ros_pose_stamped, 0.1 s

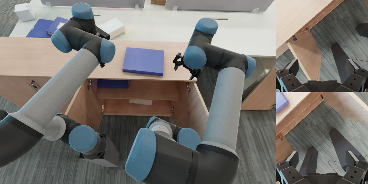R 329 -241 741, -3 3 -100, -64 -77 0, 85. L 386 223 751, 0 3 -100, -62 -78 -2, 85. Camera -150 2 1402, 48 -1 -88, 2 -100 2
right_pose: {position: {x: 0.3288, y: -0.2412, z: 0.7411}, orientation: {x: -0.940, y: 0.341, z: 0.018, w: 0.008}}
right_gripper: {position: 0.0850}
left_pose: {position: {x: 0.3856, y: 0.2231, z: 0.7506}, orientation: {x: -0.944, y: 0.330, z: 0.006, w: 0.014}}
left_gripper: {position: 0.0850}

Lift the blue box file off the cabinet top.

right_pose: {position: {x: 0.3288, y: -0.2411, z: 0.7410}, orientation: {x: -0.940, y: 0.341, z: 0.018, w: 0.008}}
left_pose: {position: {x: 0.4669, y: 0.1807, z: 0.7525}, orientation: {x: -0.959, y: 0.282, z: -0.006, w: 0.018}}
